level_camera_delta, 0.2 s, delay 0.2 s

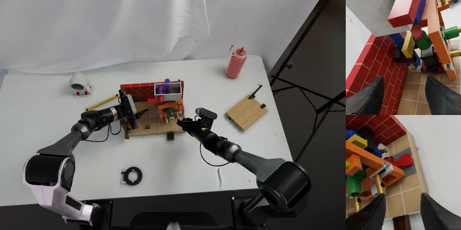R 61 821 351, -34 68 65, 84 53 -11, 39. L -129 771 410, 71 46 54, 32 47 -82, 45. Camera 940, -1 91 42, 100 1 0

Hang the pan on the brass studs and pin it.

R542510500485514510501 L478460517509490489554
